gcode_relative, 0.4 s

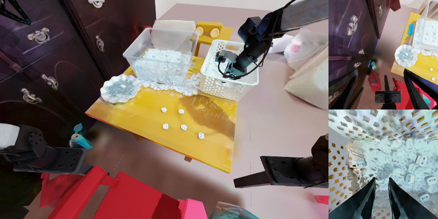R 377 -245 44, 11 33 -94, 94 -34 -1, 29. L 280 445 318, 50 2 -87, 0 -100 -2, 98. Camera -83 0 424, 59 6 -81, 5 -100 -3

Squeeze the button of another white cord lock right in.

T1 G91 G1 X-5.8 Y6.4 Z44.4 A-1.7 B0.2 C1.4 S30.1
